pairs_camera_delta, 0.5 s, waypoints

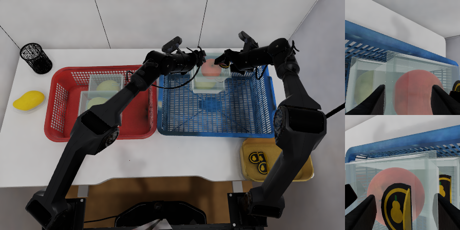R 185 -183 877, -61 -1 79, 76 28 59, 57. L 90 -191 876, 59 -18 79, 73 -31 -61, 44. Camera 902, 3 -39 -92

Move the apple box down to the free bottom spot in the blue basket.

R: position x=-2 y=-8 z=-11 rotation rx=+1.8 ry=-0.2 rz=-0.4 grip=-4 | L: position x=+5 y=+0 z=-12 rotation rx=+1.7 ry=+0.3 rz=+0.9 grip=-3
